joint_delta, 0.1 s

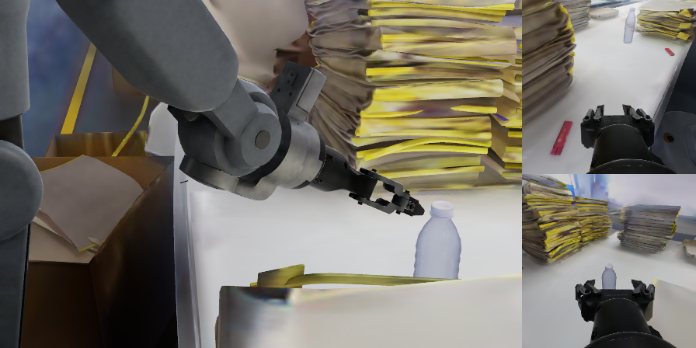R joints -61 -13 -26 115 84 20 6, 443 -421 228, 85 18 -50, 21 -98 0, 89. L joints 8 -31 68 -80 -51 0 34, 491 164 72, 23 -70 -68, -95 -32 1, 46. Camera -80 -1118 603, 41 83 -37, 90 -44 0

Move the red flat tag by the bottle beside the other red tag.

R500500500500500500500501 L498493488625494435594499
